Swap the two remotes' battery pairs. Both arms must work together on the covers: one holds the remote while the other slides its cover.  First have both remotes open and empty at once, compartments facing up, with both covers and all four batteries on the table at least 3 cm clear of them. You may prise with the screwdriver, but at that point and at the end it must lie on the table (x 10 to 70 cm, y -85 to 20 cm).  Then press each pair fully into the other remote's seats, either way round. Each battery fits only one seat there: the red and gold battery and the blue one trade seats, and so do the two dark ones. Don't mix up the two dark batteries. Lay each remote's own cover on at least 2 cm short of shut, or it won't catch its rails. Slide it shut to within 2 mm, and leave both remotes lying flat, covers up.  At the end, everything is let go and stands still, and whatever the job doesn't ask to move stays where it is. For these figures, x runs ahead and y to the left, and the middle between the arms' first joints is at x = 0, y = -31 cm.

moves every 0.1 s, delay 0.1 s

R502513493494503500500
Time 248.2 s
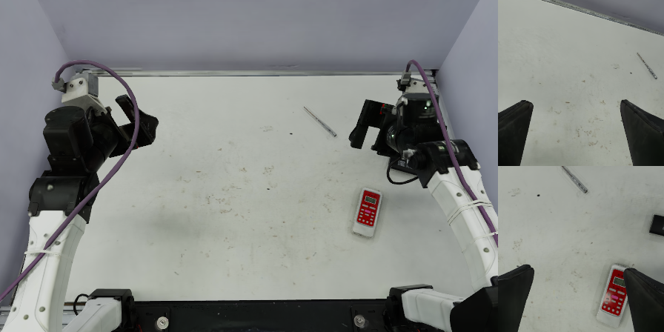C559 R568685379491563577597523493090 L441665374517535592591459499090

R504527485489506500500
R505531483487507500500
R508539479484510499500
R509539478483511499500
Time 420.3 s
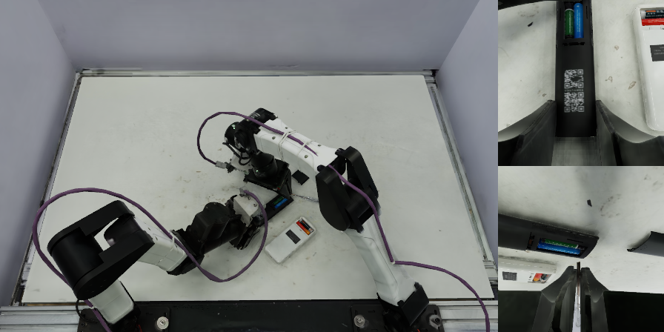C559 R521732367522597494544495590003 L502736349568546557564500423040

L467549474485499519490
L467549474485499519490
R500500500 L467549474485499519490
R500501500 L467549474485499519490
L467549474485499519490
L467549474485499519490
L467549474485499519490
L467549474485499519490
L467549474485499519490
L467549474485499519490
L467549474485499519490
L467549474485499519490
L467549474485499519490
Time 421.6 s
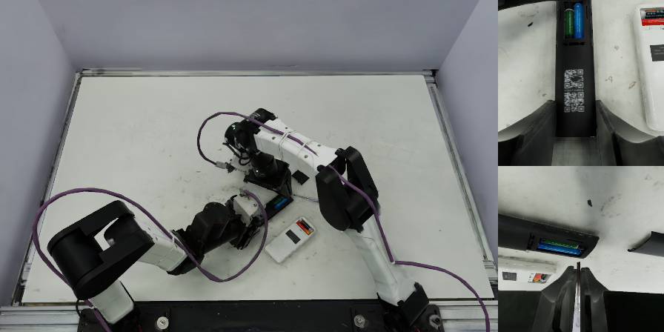C559 R521733367522597494544495590003 L502736349568546557564500423040

L467549474485499519490
L467549474485499519490
L467549474485499519490
R502498501 L467549474485499519490
R503498503500501500498 L467549474485499519490
R505498504 L467549474485499519490
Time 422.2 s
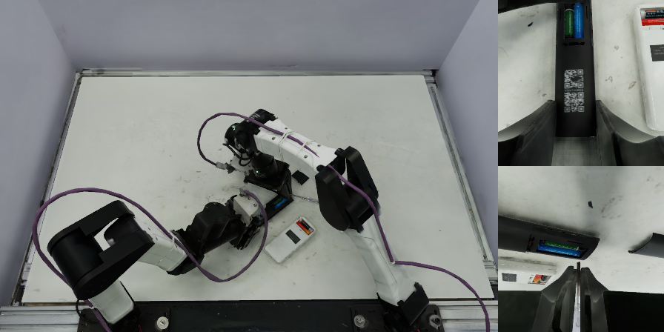C559 R522733367522597494544495590003 L502736349568546557564500423040

R506498505501502500498 L467549474485499519490
R506498505 L467549474485499519490
R508498506500503500498 L467549474485499519490
R507497506 L467549474485499519490
R506497506 L467549474485499519490
R504497504 L467549474485498519490
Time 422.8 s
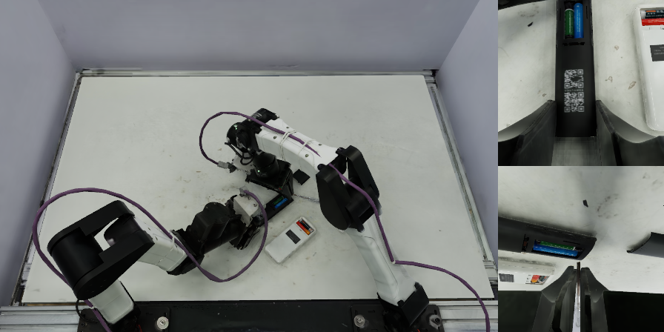C559 R523733367522597494545495589003 L502736349568546557564500423040

R503497503 L467549474485499519490
R503497503 L467549474485499519490
R503497503 L467549474485499519490
R502497503 L467549474485499519490
R502497503 L467549474485499519490
R501497502 L467549474485499519490
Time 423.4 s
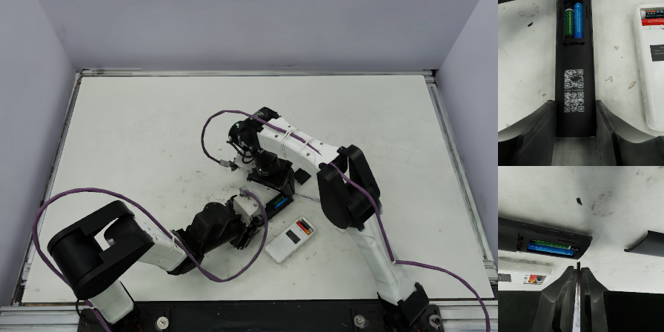C559 R523733368522597494546495589003 L502736349568546557564500423040

R500498501 L467549474485499519490
L467549474485499519490
L467549474485499519490
L467549474485499519490
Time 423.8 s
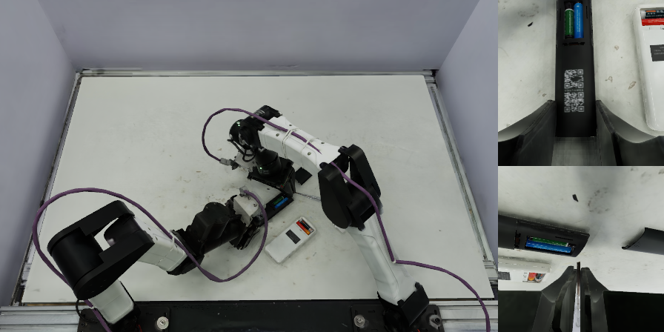C559 R524732368522597494546495588003 L502736349568546557564500423040

L467549474485499519490
L467549474485499519490
R499494500 L467549474485499519490
R499487500 L467549474485499519490
R509488507502507502498 L467549474485499519490
R520493513504514503498 L467549474485499519490
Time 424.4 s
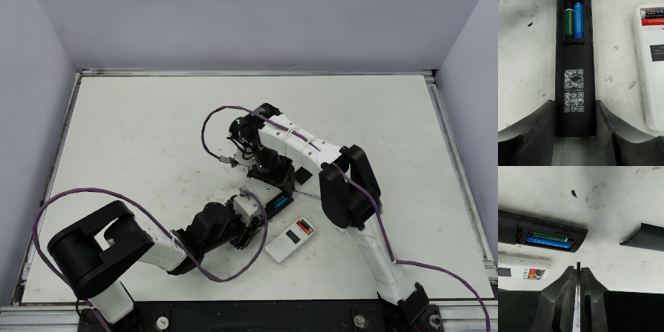C559 R523730369521598495547495588003 L502736349568546557564500423040

R530499519504521505498 L467549474485499519490
R533499523506525506498 L467549474485499519490
R529499524508526508498 L467549474485499519490
R525501523509525508498 L467549474485499519490
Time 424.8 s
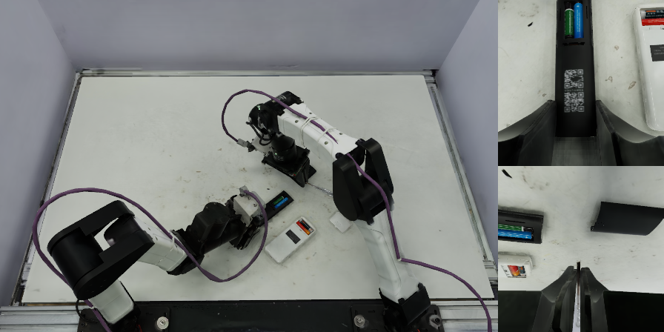C559 R533729376518598494562494578003 L502736349568546557564500423040

R523502521509525508498 L467549474485499519490
R522502523509525508498 L467549474485499519490
R523502525509525508498 L467549474485499519490
R523502525509526508498 L467549474485499519490
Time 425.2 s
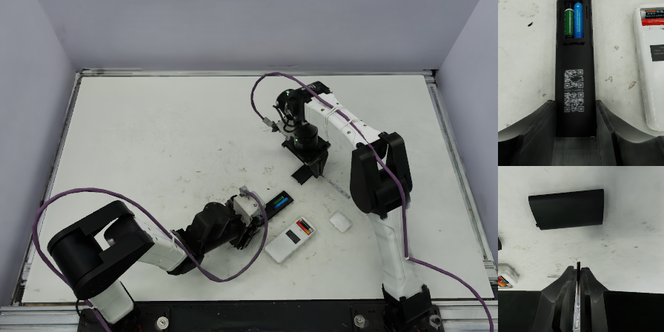C559 R543729383512599497579492561003 L502736349568546557564500423040

R524503525509526508498 L467549474485499519490
R524502524509526508498 L467549474485499519490
R523501525510526508498 L467549474485499519490
R522501526510525508498 L467549474485499519490
